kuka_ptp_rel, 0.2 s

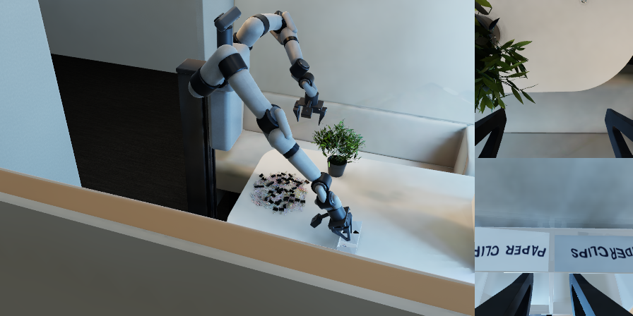R joints -47 11 -69 -19 -100 -18 2, 604 -263 36, 50 -1 -87, 1 100 -1, 32. L joints -53 74 -75 -141 -8 59 -58, 341 192 224, -2 2 -100, -100 -3 2, 89. Torso joints 680. Base. Camera 645 -1594 1248, -28 78 -56, 94 33 0

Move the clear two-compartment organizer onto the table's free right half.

R: PTP_REL {A1 -0.25, A2 -0.11, A3 -2.24, A4 0.40, A5 2.64, A6 0.00, A7 0.03}
R: GRIP(32.7)
